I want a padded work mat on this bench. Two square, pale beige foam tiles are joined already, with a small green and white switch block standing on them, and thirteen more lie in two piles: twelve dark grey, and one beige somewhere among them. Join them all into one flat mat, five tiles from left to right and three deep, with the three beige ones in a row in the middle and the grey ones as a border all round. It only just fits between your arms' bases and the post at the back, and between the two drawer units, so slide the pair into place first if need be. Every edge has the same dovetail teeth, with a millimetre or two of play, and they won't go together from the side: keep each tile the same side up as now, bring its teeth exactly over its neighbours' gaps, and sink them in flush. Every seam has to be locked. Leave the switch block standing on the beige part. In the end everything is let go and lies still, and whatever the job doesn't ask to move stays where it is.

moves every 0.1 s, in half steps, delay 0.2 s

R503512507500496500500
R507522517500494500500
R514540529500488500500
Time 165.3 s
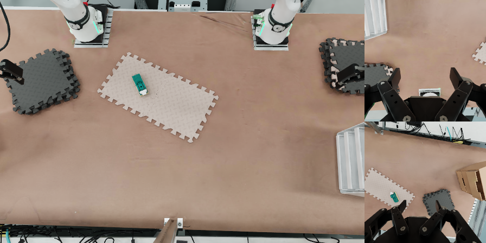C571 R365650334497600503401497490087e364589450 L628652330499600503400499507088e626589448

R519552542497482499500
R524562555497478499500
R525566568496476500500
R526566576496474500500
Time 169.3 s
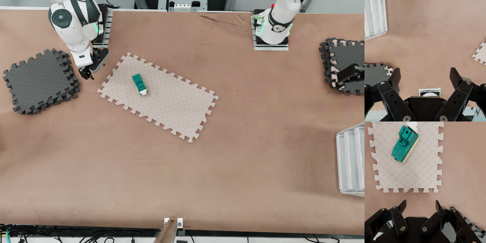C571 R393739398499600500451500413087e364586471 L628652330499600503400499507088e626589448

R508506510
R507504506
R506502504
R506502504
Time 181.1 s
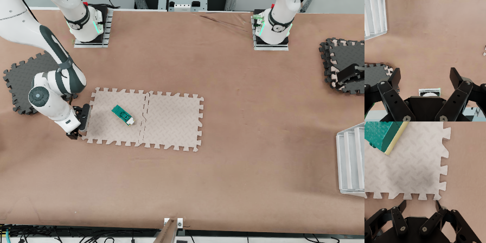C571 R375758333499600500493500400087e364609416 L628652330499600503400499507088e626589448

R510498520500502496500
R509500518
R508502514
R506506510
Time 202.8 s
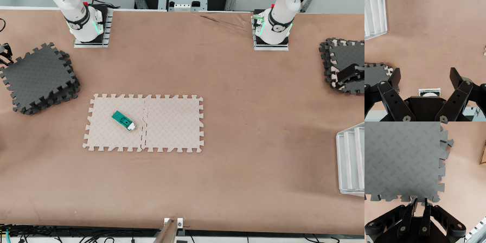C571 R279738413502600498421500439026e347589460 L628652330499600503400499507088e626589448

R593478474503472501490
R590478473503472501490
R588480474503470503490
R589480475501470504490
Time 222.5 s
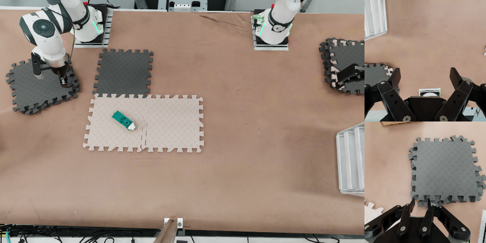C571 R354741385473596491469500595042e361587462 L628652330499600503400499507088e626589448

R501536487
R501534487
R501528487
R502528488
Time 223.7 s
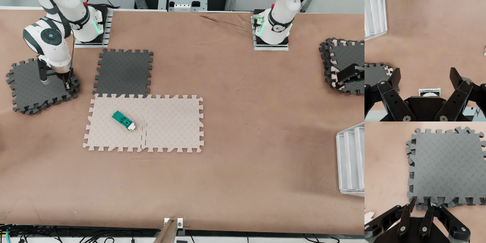C571 R354751385472596491468500595042e362590448 L628652330499600503400499507088e626589448

R501516491
R501514491
R502512493
R500510494
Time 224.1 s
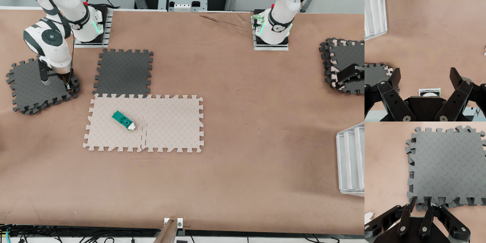C571 R354752385472596491468500595042e362591447 L628652330499600503400499507088e626589448

R500510494
R500508494
R500508496
R501504497
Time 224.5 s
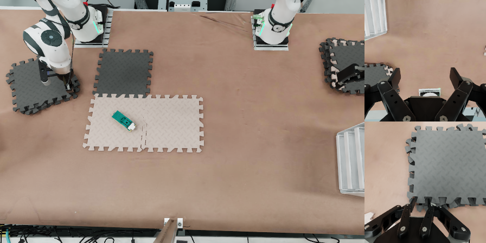C571 R354752384473596491469500595042e362591446 L628652330499600503400499507088e626589448

hold
hold
R502498499500500500460
R503496501500500500460
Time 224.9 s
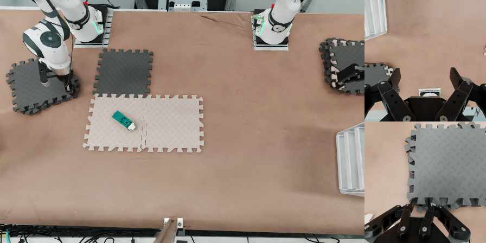C571 R353753384474596491469500595042e362592444 L628652330499600503400499507088e626589448

R503496501500500500460
R503498501500500500473
R501498502500500500474
R501498502500500500474
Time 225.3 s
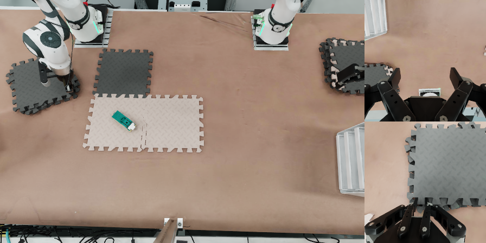C571 R354753384474596491469500595026e362591444 L628652330499600503400499507088e626589448

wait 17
R501476502
R501454502
R501430502
R501414502501496502490
R515420494499480503490
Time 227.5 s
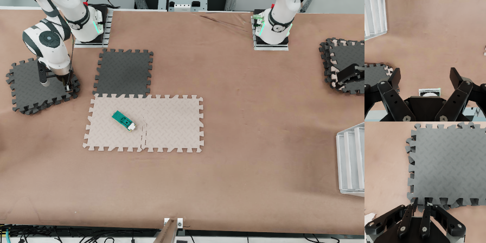C571 R354751383475596492470500595025e362591447 L628652330499600503400499507088e626589448

R531434486498466501490
R547458477500454500490
R555480472502450499490
R558492466504448499490
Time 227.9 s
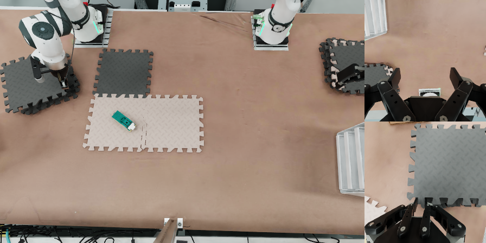C571 R355740381475596488460501592025e362587460 L628652330499600503400499507088e626589448

R562498460504446499490
R563498453502446499490
R564500449502446499490
R567500446502444499490
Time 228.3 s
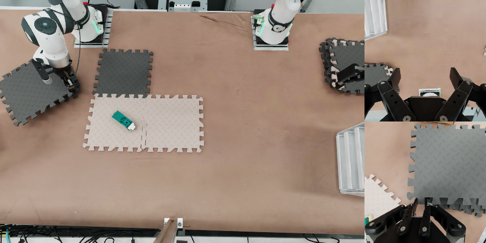C571 R362737378478596482438500578025e362587462 L628652330499600503400499507088e626589448

R570504442502444499490
R572508442502444499490
R574512443502446499490
R576514442504446499490
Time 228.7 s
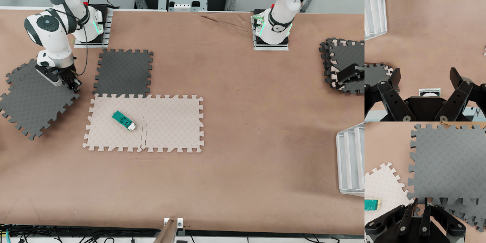C571 R369735373484596477418500558025e363587462 L628652330499600503400499507088e626589448

R579516443504446499490
R582516442504444499490
R585516443502444499490
R589516443502444499490
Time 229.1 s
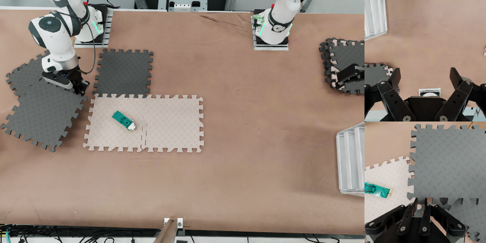C571 R379734367491596474406500534025e364587459 L628652330499600503400499507088e626589448

R592518444502446499490
R596518445502446499490
R601518445500446500490
R605520445500446500490
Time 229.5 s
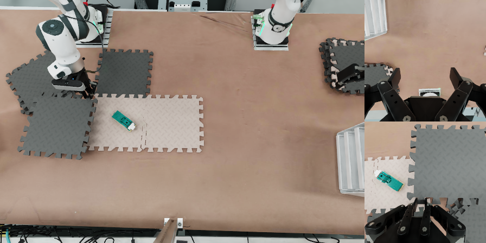C571 R389733362499596473400500506025e367588455 L628652330499600503400499507088e626589448

R608520447500446500490
R609522448502446499490
R608522447502448499490
R605524444502448499490
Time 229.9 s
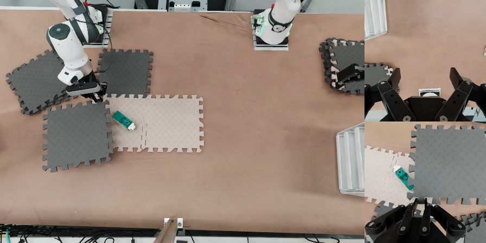C571 R403733357506596473402500479025e370590450 L628652330499600503400499507088e626589448

R599524439502448499490
R595526435504446499490
R591526432504446499490
R586526425504448499490
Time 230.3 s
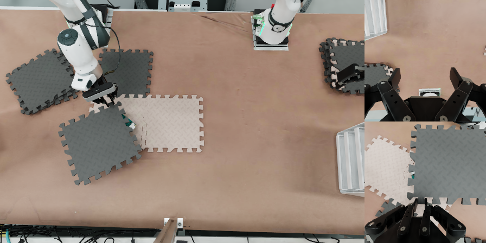C571 R417733352513596475412499453025e373592445 L628652330499600503400499507088e626589448

R583526422504448499490
R578526415506448498490
R575528412505448496490
R568528404505448496490
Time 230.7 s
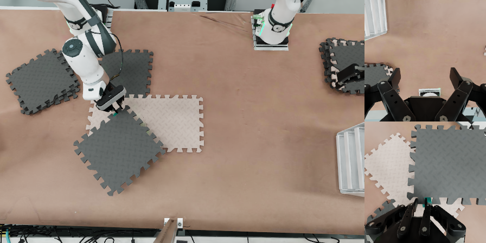C571 R426732344517596479428498430025e374596437 L628652330499600503400499507088e626589448

R561528398507448495490
R552530391507448495490
R545530385507448495490
R540532383504448494490
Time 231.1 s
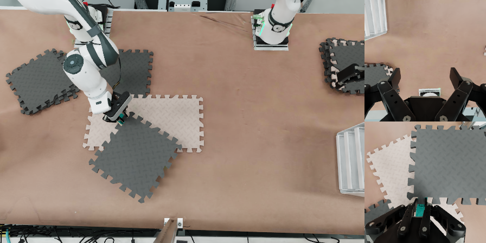C571 R433732334521597485450498414025e373601427 L628652330499600503400499507088e626589448

R536536380503448497490
R536542380503450497490
R537548382503452497490
R543560386503460497490
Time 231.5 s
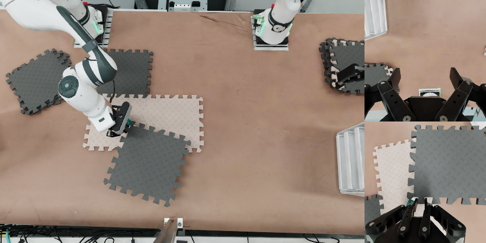C571 R436731320525596493474499403025e371610417 L628652330499600503400499507088e626589448

R549570390504466499490
R552586404502476499490
R556594420503486501490
R553592438501492502490
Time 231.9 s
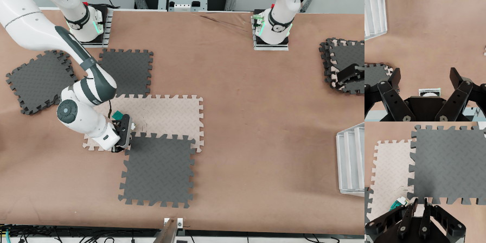C571 R440733306527596499494500400025e372622406 L628652330499600503400499507088e626589448

R544588453
R530582462
R520576469
R515570473
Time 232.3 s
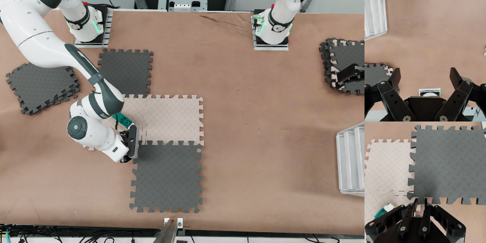C571 R447741299529596500498501400025e375634400 L628652330499600503400499507088e626589448

R512566476500498506490
R508564482500498506490
R506566487500498506490
R504568490500498506490
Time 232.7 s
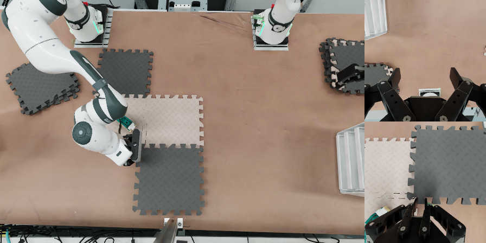C571 R449744297529596500498501400025e377640398 L628652330499600503400499507088e626589448

R503568490500498506490
R503562490500498506490
R503556490500498506490
R503552492498498507490
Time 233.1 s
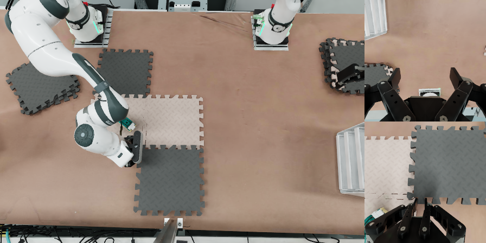C571 R449747296529596501498501400025e378642397 L628652330499600503400499507088e626589448

R502548493498498507490
R502548495498498507490
R502548495500498506490
R504544494
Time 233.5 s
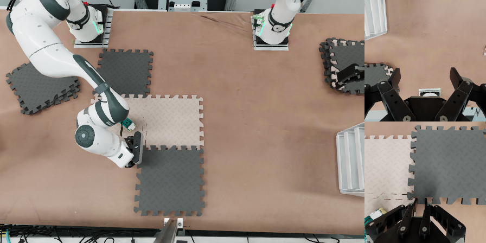C571 R449748296528596501498501400025e378644397 L628652330499600503400499507088e626589448

R503532492
R502518493
R498502494
R497492497
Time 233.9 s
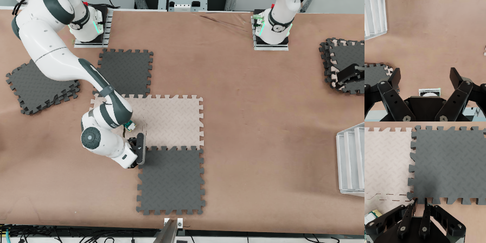C571 R450754296526597501500501400025e380647396 L628652330499600503400499507088e626589448

R496490501
R497492503
R498496507
R498496507
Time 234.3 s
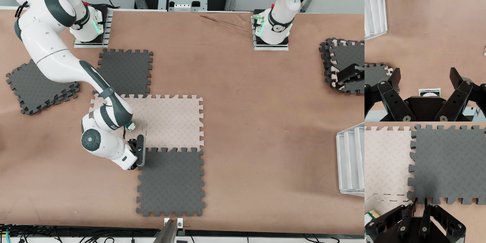C571 R449754294526597501499501400025e381649395 L628652330499600503400499507088e626589448

R498496507
R498496507
R498496507
R498498507
R498498507
R498498507
R498500507
R499500503
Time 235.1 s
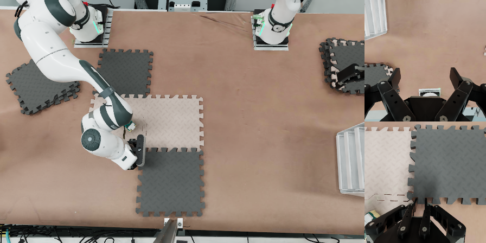C571 R449754295526597501499501400025e381649396 L628652330499600503400499507088e626589448

hold
hold
hold
hold
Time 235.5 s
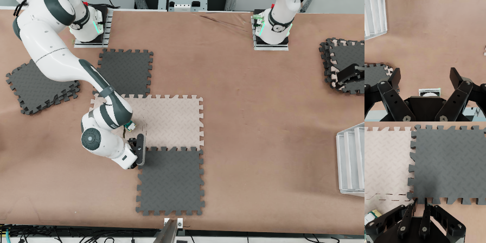C571 R449754295526597501499502400025e381648396 L628652330499600503400499507088e626589448

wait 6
R500502500
R499502503497500499490
R498504505
R495504509
R493502509
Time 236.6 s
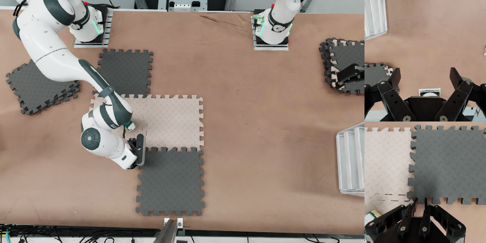C571 R449754295526596500499501400025e380648396 L628652330499600503400499507088e626589448

R494500507
R495498504
R495500504
R495506504
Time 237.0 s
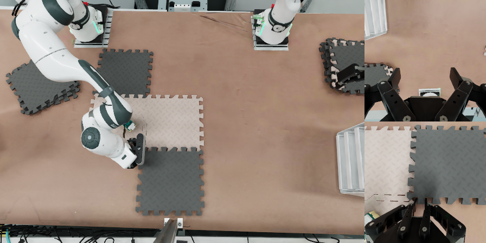C571 R449755296527596500499500400025e380648396 L628652330499600503400499507088e626589448

R495512504
R495514504
R495516504
R496514501
R496512501
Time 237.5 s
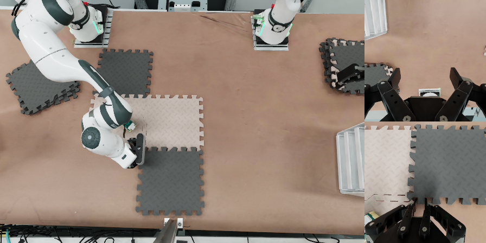C571 R449756296527596500499500400025e379648396 L628652330499600503400499507088e626589448

R496510500498500501514
R496510500498500501510
R496508500498500501510
R496506500
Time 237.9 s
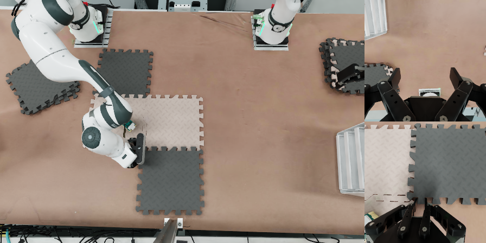C571 R449756296527596500499500400029e379648396 L628652330499600503400499507088e626589448

R496504500
R497504499
R497504499
R497504499
R497504499
R497502499
R497502499
R493510498
R489516500
R491516499
R491514499
R494514500
R498514501
R502514499
R504514500
R509514501
R511514500
R515514500
R519514499
R522514500
R525514499
R525514499
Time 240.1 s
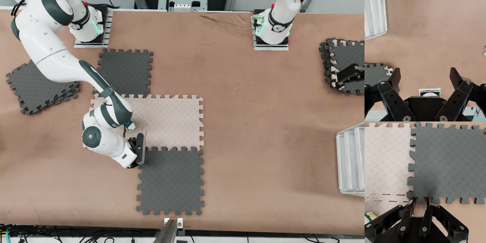C571 R449757296527596499499499400035e379648396 L628652330499600503400499507088e626589448

R523514499
R516512498502500499504
R507508497
R505490496503502501506
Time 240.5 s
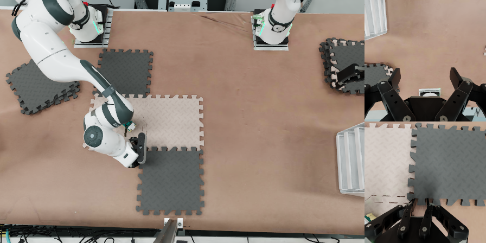C571 R450757296527596499499499400035e380648396 L628652330499600503400499507088e626589448

R505470496
R505438496
R506406498
R506412500
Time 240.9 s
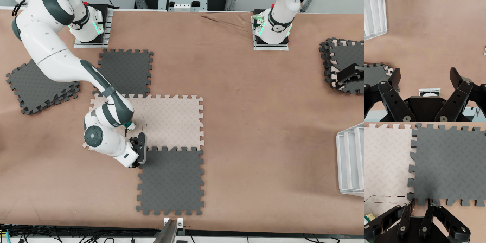C571 R450757296527596499499499400041e380647396 L628652330499600503400499507088e626589448

R506432504
R507460508
R508484510
R509494512506500498500
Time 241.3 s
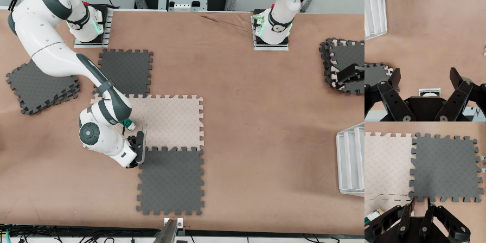C571 R450747295526597498499498400041e380643397 L628652330499600503400499507088e626589448

R509494512
R509492507
R509492505
R504492500
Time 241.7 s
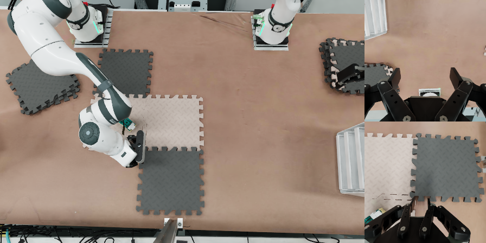C571 R450746296525597499499499400041e380642397 L628652330499600503400499507088e626589448

R501494497
R501496497
R501496497
R503496497
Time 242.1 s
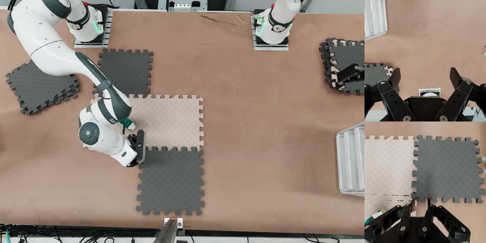C571 R451746296526597500499500400041e379642397 L628652330499600503400499507088e626589448

R504498499
hold
hold
hold
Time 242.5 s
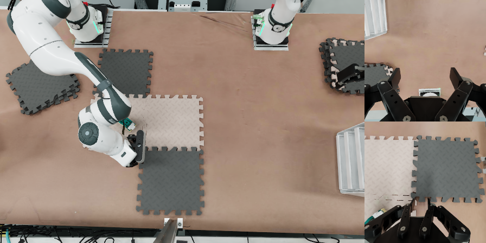C571 R451745296526597500499500400041e379642397 L628652330499600503400499507088e626589448

hold
R500512500
R496522501504500499500
R493536503
R489546500506502498500
R490540497
R491538493
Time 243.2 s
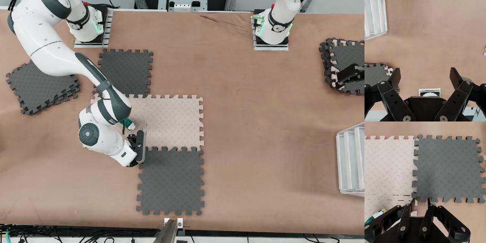C571 R451747297526597501499502400041e379643397 L628652330499600503400499507088e626589448

R494532491
R498526490
R498524490
R500522489
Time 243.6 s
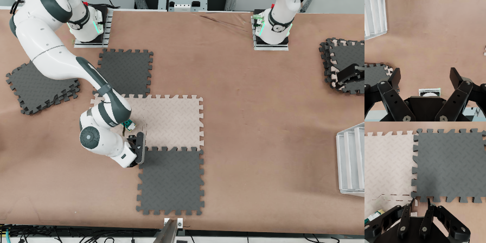C571 R450752298526596503498504400041e379646396 L628652330499600503400499507088e626589448

R500522489
R500520489
R501520487
R501518487
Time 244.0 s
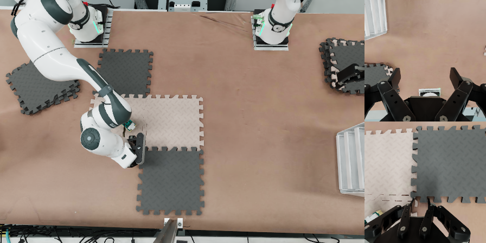C571 R449754298527596504497505400041e379647396 L628652330499600503400499507088e626589448

R501518487
R501518487
R501516487496496500500
R501516487494496500500
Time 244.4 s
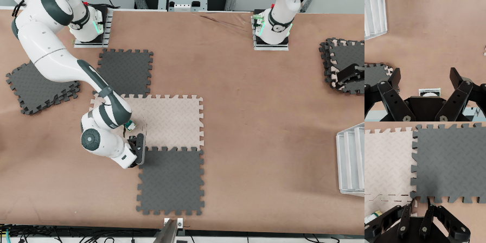C571 R449755298527596504497505400041e379648395 L628652330499600503400499507088e626589448

R501514487494496500500
R502514488494496500500
R502512488494498500500
R501512487494498500500
R500510489
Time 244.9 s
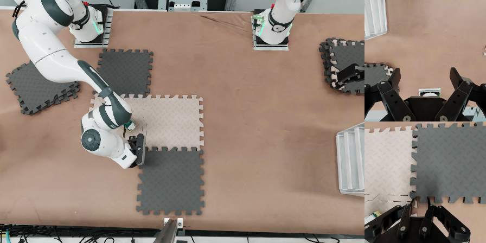C571 R449756298527596504497505400041e379649395 L628652330499600503400499507088e626589448

R499508492
R498504494
hold
hold
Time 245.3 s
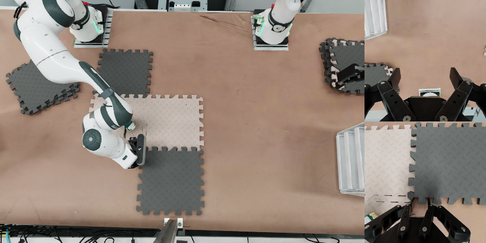C571 R450757297527596502498503400041e380649395 L628652330499600503400499507088e626589448

R497500499500500500460
R498500501500500500460
R500500500500500500461
R499502503501500502473
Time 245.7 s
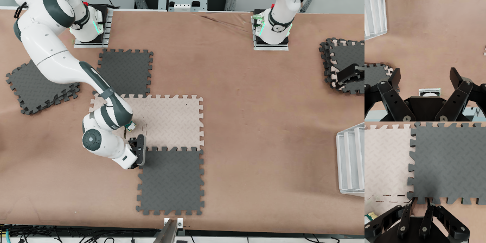C571 R449757296527596502498502400033e380650395 L628652330499600503400499507088e626589448

R499502503501500502474
R499500503501500502474
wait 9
R498500501
R499498498
R499496498
R500494496
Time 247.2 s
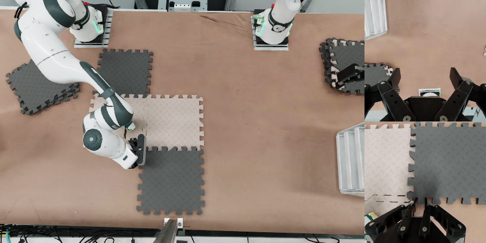C571 R450757296526596502499502400025e380650395 L628652330499600503400499507088e626589448

R500494496
R502492493499504498490
R502494493
R502494495
